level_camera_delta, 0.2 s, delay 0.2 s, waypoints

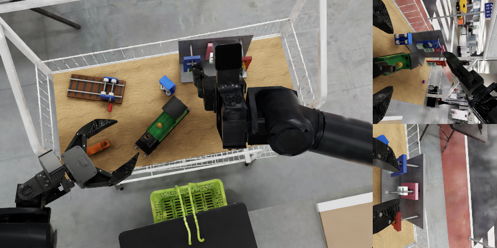R 64 768 330, -7 67 74, 100 -1 10, 52. L -124 808 169, 78 25 58, 60 0 -80, 94. Camera 979, 0 97 23, 100 0 0

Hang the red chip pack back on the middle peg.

R545500495500499499500 L500500500500500500500
